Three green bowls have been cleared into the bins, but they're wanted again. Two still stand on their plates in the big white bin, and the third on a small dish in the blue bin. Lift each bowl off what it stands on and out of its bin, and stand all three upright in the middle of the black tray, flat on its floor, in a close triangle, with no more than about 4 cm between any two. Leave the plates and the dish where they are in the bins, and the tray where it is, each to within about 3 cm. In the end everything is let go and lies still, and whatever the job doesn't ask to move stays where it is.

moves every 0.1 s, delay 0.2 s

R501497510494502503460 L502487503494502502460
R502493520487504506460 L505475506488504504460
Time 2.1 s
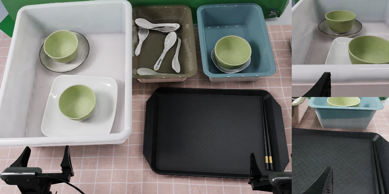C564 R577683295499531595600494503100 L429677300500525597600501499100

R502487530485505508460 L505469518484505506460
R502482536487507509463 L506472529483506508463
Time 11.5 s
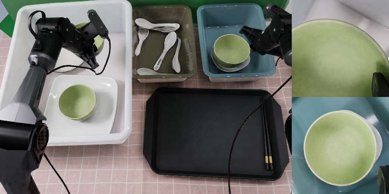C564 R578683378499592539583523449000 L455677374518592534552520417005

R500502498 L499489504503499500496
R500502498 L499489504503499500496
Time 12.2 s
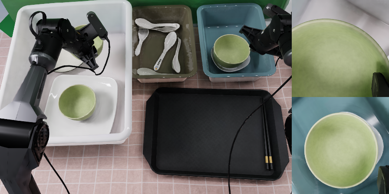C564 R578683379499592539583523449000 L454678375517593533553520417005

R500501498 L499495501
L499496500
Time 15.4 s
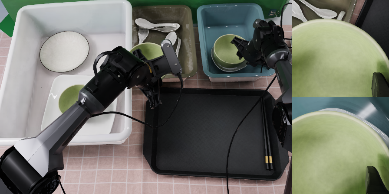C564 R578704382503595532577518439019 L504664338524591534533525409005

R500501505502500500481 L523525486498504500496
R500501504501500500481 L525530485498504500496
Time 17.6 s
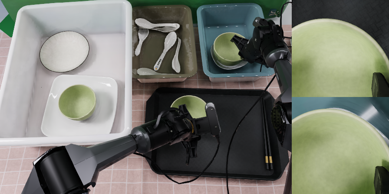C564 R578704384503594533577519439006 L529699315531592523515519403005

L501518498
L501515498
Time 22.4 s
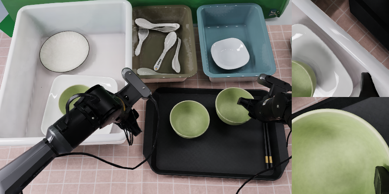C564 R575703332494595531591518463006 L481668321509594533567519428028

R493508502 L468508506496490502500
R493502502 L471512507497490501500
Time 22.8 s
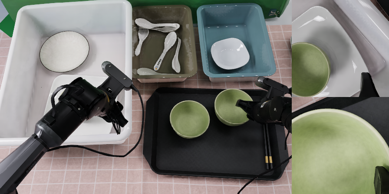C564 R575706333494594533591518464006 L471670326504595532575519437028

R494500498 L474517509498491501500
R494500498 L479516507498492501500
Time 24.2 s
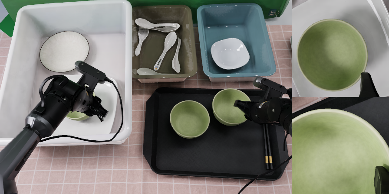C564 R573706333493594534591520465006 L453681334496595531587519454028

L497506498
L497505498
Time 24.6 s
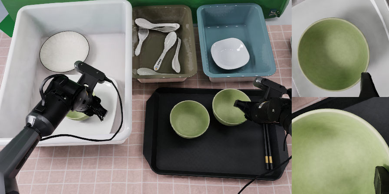C564 R573706333493594534591520465006 L453681334495595531587519454028

L498503498
L499502498
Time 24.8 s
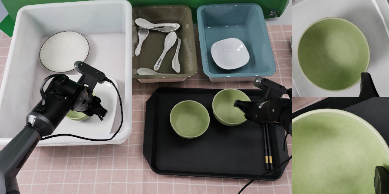C564 R573706333493594534591520465006 L453682334495595530587519455028

L499501498
L499501498
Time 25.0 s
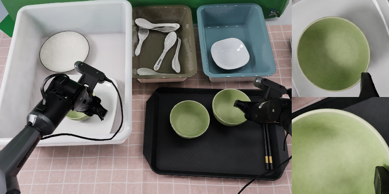C564 R573706333493594534591520465006 L453682334495595530587519455028

hold
hold
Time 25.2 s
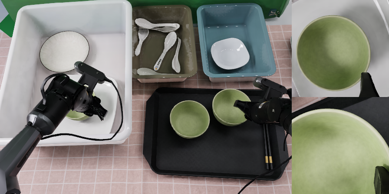C564 R573706333493594534591520465006 L452682334495595529587519455028

hold
R500500500499500500523 L500510501
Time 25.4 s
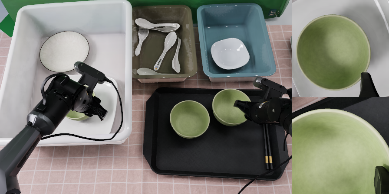C564 R573706333493594534591520465006 L452682333494596529587519455028

R500500500499500500523 L500519502
R500498501500500500515 L500528506
R500496503 L501532511
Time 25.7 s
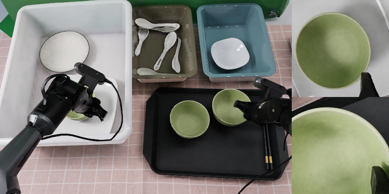C564 R573706332493594532591519464027 L452685333494596527587519455028

R502484501 L501533514503501499500
R503472498 L501533516503501499500
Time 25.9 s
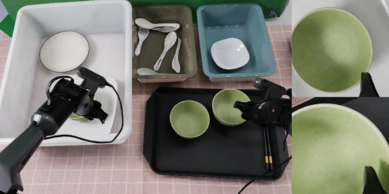C564 R573706332493594532591519464028 L451689333493596527587519455028

R513467493501502501500 L501527515503501499500
R525469489500503501500 L501521513503501499500
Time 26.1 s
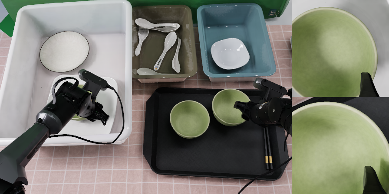C564 R572703331492594532592520465028 L451697335493596527587519455028

R531474487500504501500 L501516511503500499500
R527469493501505501500 L502509509502500499491
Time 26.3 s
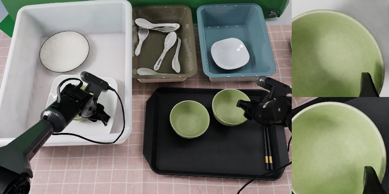C564 R576698328492595532591520464028 L451701336493596527587519455028

R522465500502507500500 L502504506502500499491
R518464504502508499500 L502500505502501499495
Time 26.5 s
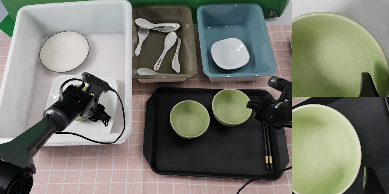C564 R579695326492595531590520462028 L451703337493596527587519455026

R514473504501506499500 L502499505
R511478504501506499500 L502499504502501498481
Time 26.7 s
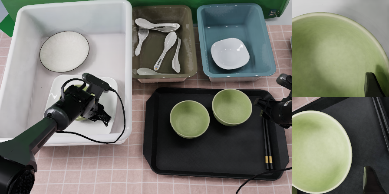C564 R582688326492594532588521458028 L451704337493596527587519455020

R510480505501505498500 L503499504502501499481
R509480506502505498500 L502499502502501499495
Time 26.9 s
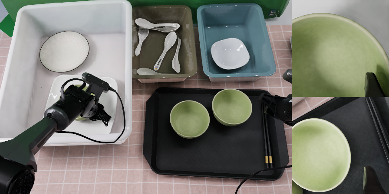C564 R584685326493595532587521456028 L451704338493596528587519455006

R509481506502505498500 L502499502
R508484505502504498500 L502499502
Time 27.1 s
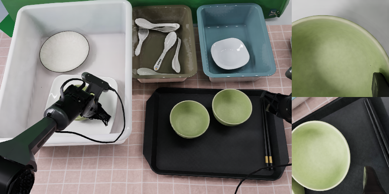C564 R584683327494594532586521454028 L451704338493596528587519455005

R507486505502504498500 L502499502
R507487505502503498500 L502499502
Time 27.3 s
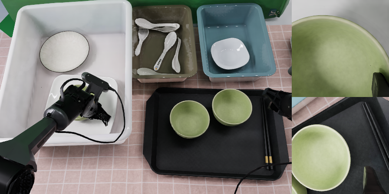C564 R585680327495594533586521453028 L451704338493596528587519455005

R507487505502503498500 L501499502
R507487505502503498500
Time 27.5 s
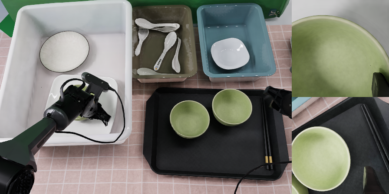C564 R585679327496594533585521452028 L451704338493596528587519455005

R506489505502503498500
R506492504
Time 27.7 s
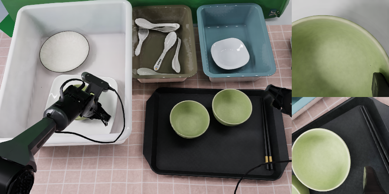C564 R585678328496594533585520451028 L451704338494595529587519455005

R505494504
R504495504
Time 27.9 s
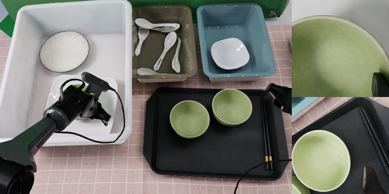C564 R586677328497594533584520450028 L451704338494595529587519455005

R504495504
R504494504
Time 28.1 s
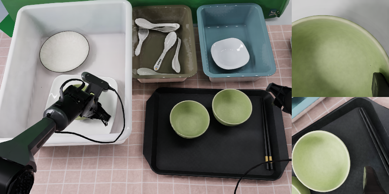C564 R586677328497594533584520450028 L451704339494595529587519455005

R503496503
R502497502
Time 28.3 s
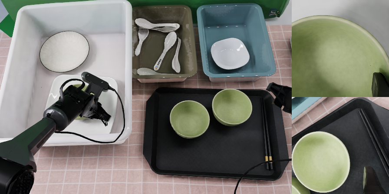C564 R586676328498594534584520450028 L451704339494595529587519455005

R502499501
hold
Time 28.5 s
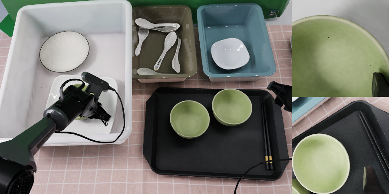C564 R587676328498594534584520449028 L451704339494595529587519455005

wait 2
L501487499
L501475500
L508456496501504500496
L516440492502507500496
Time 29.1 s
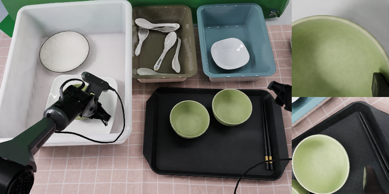C564 R587676328499594534584520449028 L451703339494596529587519455005

L525435484503512500496
L530436478504515500496
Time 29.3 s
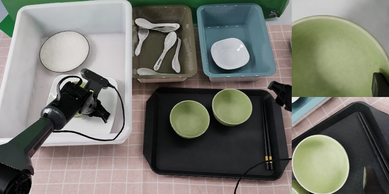C564 R587676328499594534584520449028 L452697338495595530586519453005

L535441473504517500496
L538445470504517500496
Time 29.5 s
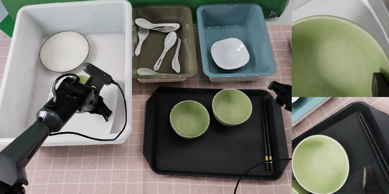C564 R587676328499594534584520449028 L458684336498594533582521446005

L537456472503515500496
L535465474503513500496
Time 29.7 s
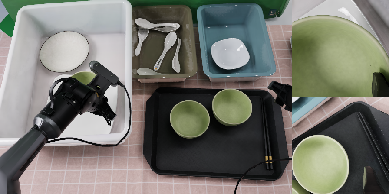C564 R587676328499594534584520449028 L465676331502594535575522438005

L533471476503511500496
L521478484502507500496
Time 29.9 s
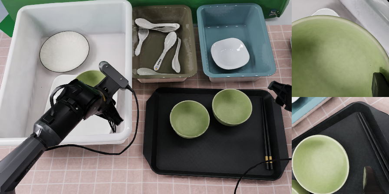C564 R587676328499594534584520449028 L471671327505593536570522432005

L521480485503506500496
L525482484503507500496
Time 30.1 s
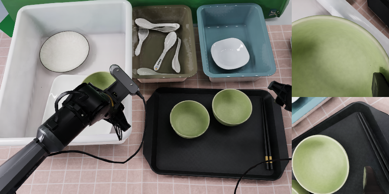C564 R587676328499594534584520449028 L477668323508593536565522428005

L532482481503509500496
L522485487502506500496
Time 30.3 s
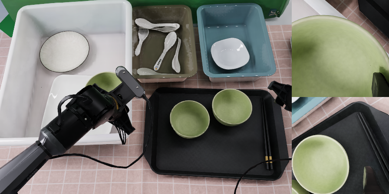C564 R587676328499594534584520449028 L480667322509593536563523426005

L523491487502506501496
L527495485501507501496
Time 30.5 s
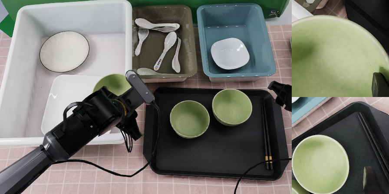C564 R587676328499594534584520449028 L487664318513592537558523422005

L534496482501508501496
L524496488501506501496
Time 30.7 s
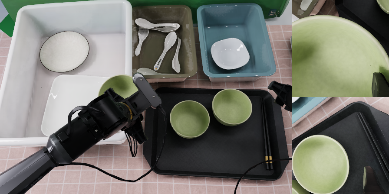C564 R587676328499594534584520449028 L491664315514592537555524420005

L524498488501505501496
L527500487500506501496
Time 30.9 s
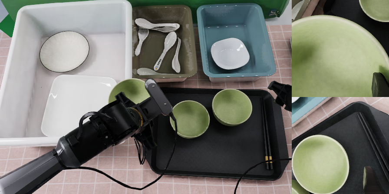C564 R587676328499594534584520449028 L497665312516592536550523417005

L534501483500508501496
L524499488500506501496
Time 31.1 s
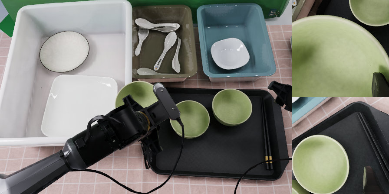C564 R587676328499594534584520449028 L501665310517592535547523415005

L525500487501505500496
L528502486501506500496
